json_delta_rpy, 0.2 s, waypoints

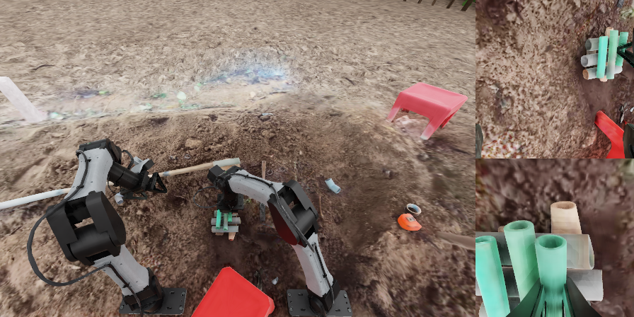R 306 29 53, 1 2 -100, 1 -100 -2, 14. L 298 302 201, 7 -50 -86, -3 -86 50, 96. Camera -90 8 835, 66 -1 -75, 1 -100 2

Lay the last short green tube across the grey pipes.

{"right": {"position": {"x": -1.6, "y": -7.7, "z": -4.4}, "rotation": {"roll": -0.8, "pitch": 1.2, "yaw": 0.0}, "grip": 0.07}, "left": {"position": {"x": 0.1, "y": 0.1, "z": -0.1}, "rotation": {"roll": 0.3, "pitch": 0.1, "yaw": -0.2}}}
